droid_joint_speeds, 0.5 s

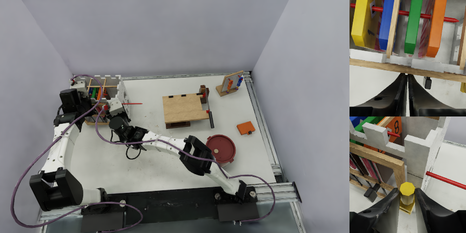R joints 63 137 115 10 40 8, 394 232 204, 92 37 -15, 38 -93 -1, 19. L joints 7 85 71 -24 1 0, 415 353 217, 78 8 -62, 10 -99 0, 0. Camera -99 -21 995, 49 -3 -87, -7 -100 -1

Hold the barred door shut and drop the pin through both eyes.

[0.00, 0.05, 0.00, 0.02, 0.00, -0.01, 1.00, 0.00, 0.00, 0.00, 0.00, 0.00, 0.00, 1.00]
